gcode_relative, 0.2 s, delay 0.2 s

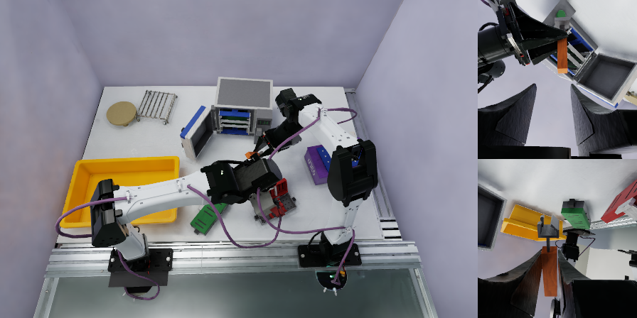R 303 -78 156, -12 51 -85, -84 -50 -19, 18. L 228 -50 241, 62 -33 -71, -26 76 -59, 46. Camera -168 7 956, 49 -2 -87, -3 -100 1

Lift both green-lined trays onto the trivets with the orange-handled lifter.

T1 G91 G1 X0.4 Y0.0 Z-0.5 A0.1 B-0.1 C-0.1 S0.0
T2 G91 G1 X0.8 Y-0.1 Z0.2 A0.1 B-0.1 C-0.2 S46.5
